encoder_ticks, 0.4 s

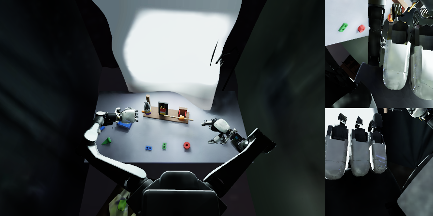R joints -84 -41 59 3 86 -18, 350 -213 159, -23 91 -33, -90 -33 -28, 94, tips 37 138 74, 41 13 82, 22 79 11, 36 77 -2, 48 77 -19. L joints 49 -47 86 66 -70 61, 464 314 133, 37 6 -93, 11 -99 -1, 42, tips 19 -107 82, 20 -38 84, 16 -73 18, 32 -72 8, 49 -71 -4. Camera -127 50 1248, 51 3 -86, 6 -100 0
1087,1577,2718,2083,3026,1841,94,37,138,74,41,13,82,22,79,11,36,77,-2,48,77,-19,2603,1511,3032,2802,1257,2747,42,19,-107,82,20,-38,84,16,-73,18,32,-72,8,49,-71,-4

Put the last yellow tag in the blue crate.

1087,1577,2718,2083,3026,1841,94,37,138,74,41,13,82,22,79,11,36,77,-2,48,77,-19,2615,1360,3268,2787,1203,2648,33,19,-107,82,20,-38,84,16,-73,18,32,-72,8,49,-71,-4
